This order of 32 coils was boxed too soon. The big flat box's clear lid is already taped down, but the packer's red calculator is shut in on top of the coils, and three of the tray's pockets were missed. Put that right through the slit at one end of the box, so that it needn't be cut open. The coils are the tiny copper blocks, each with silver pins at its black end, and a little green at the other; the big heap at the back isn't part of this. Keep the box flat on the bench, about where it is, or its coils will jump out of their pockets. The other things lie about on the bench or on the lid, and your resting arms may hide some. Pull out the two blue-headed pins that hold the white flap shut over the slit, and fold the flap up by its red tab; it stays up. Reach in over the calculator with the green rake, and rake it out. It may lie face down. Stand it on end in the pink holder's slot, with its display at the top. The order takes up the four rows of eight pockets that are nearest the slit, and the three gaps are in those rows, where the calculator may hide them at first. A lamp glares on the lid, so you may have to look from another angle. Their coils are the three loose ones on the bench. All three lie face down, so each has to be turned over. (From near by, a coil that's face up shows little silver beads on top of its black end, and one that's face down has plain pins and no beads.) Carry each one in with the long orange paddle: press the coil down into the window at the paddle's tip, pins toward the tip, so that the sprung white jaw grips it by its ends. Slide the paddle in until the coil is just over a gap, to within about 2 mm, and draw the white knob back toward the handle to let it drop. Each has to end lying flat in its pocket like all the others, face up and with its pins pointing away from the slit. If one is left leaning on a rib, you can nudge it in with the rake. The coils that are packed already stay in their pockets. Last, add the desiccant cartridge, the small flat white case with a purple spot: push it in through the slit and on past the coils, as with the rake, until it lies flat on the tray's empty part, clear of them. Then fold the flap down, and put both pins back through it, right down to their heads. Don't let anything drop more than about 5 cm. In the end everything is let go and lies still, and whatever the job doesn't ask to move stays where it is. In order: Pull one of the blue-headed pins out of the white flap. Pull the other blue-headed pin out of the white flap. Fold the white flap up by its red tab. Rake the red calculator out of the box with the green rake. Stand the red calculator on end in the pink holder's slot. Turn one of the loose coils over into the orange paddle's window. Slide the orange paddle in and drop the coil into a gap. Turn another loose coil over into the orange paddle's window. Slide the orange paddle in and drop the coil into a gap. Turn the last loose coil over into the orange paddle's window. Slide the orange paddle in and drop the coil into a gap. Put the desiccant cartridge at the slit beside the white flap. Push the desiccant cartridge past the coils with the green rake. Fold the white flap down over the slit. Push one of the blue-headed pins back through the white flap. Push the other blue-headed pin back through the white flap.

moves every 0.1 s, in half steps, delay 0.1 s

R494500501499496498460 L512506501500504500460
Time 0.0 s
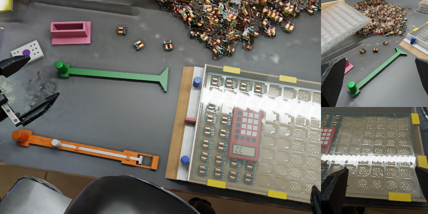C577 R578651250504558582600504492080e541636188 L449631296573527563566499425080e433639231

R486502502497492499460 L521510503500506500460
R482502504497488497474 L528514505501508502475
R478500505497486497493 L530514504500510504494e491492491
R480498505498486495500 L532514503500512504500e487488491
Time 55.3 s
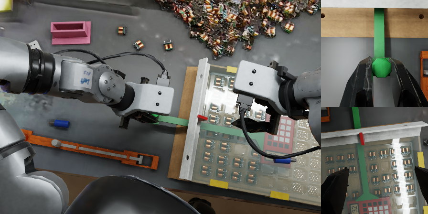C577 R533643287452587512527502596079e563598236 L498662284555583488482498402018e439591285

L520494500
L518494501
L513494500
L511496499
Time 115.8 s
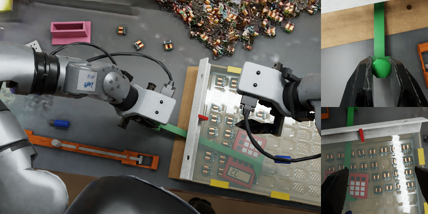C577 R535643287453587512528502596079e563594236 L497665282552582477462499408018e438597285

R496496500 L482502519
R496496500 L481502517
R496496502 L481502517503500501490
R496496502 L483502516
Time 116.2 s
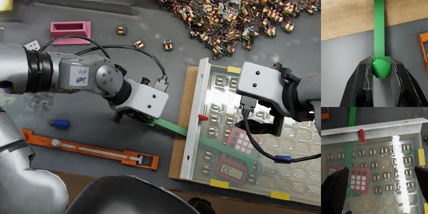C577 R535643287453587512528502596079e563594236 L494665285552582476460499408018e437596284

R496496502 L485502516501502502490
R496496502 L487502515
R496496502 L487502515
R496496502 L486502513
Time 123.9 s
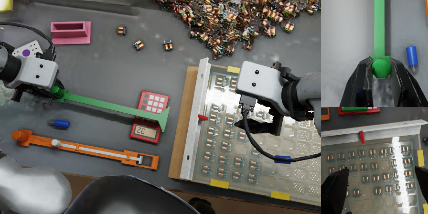C577 R534643287452587512527501596079e563593236 L447663296555582485477498403018e423594271

L494496507
L494496507
L494496507
L494496507
L494498507
L494498507
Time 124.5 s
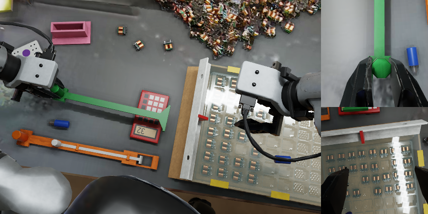C577 R534643287452587512527501596079e563593236 L447663297555582486477498403018e423594271

L494498507
L494500505
L495500504
L495500504
L495500504
L495500504
L495500504
L495500504
L495500504
L495500502
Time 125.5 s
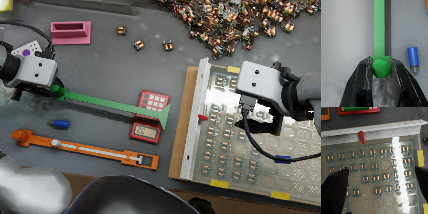C577 R534643287452587512527501596079e563593236 L447663297556582486478499403018e423594271

hold
hold
hold
L499500512498496501490
L500500524500494500490
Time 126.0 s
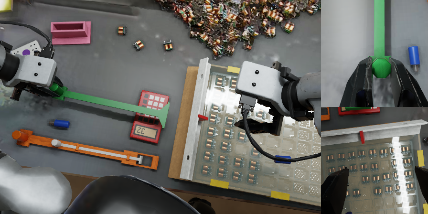C577 R534643287452587512527501596079e563593236 L446663298556582487479499402018e423594271

L500500533500492500490
L500498533502494499490
L501498535502494499490
L501498535502492499490
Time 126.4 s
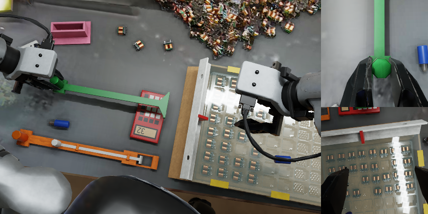C577 R534643287452587512527501596079e563593236 L446663302556582488482498402018e424596273

L501498535502492499490
L500496533500492500490
L499498531501492502490
L497500528503492501490
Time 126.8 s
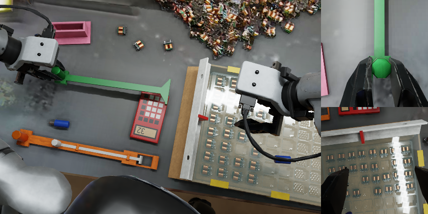C577 R534643287452587512527501596079e563593236 L446663307557582490486498401018e426599275

L499502527502494499490
L500500524
L499498522502496499490
L499502516
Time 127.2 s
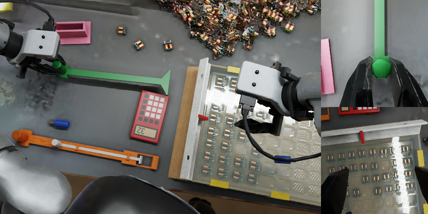C577 R534643287452587512527501596079e563593236 L446664311557582491488497401018e428602277

L500508509
L499510507
L501506508
L501506508
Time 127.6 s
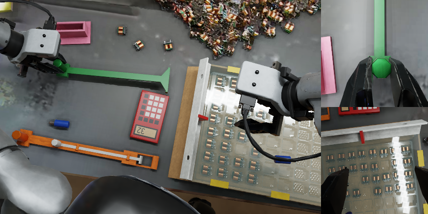C577 R534643287452587512527501596079e563593236 L446666312557582492489497401018e429604278

L499506507
L498506505
L501506506
L500506504
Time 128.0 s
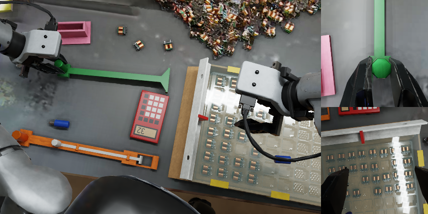C577 R534643287452587512527501596079e563593236 L446668312557582492489497401018e429606278

L500508504
L498508505
L501508506
L501506506
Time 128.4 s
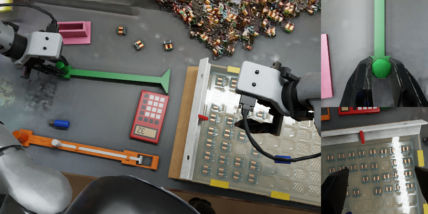C577 R534643287452587512527501596079e563593236 L446669312557582492489497401018e430608279

L500504504
L499504503
hold
hold
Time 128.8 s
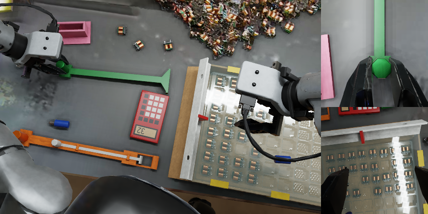C577 R534643287452587512527501596079e563593236 L447670312558581492489498401018e430609279

hold
hold
L499504498
hold
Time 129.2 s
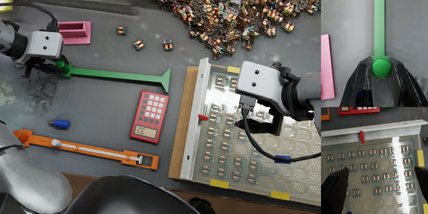C577 R534643287452587512527501596079e563593236 L447670312558581492489498401018e431609279

hold
L499504498
L499502498
L498502496
L498504496
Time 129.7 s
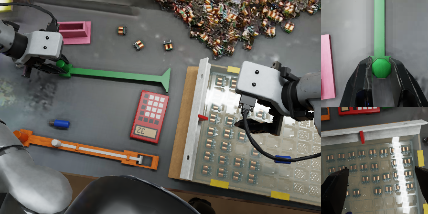C577 R534643287452587512527501596079e563593236 L447670313558581493489499401018e431609279

L498504496498500501523
L498504496499500503523
L499502498501500502518
L497496499
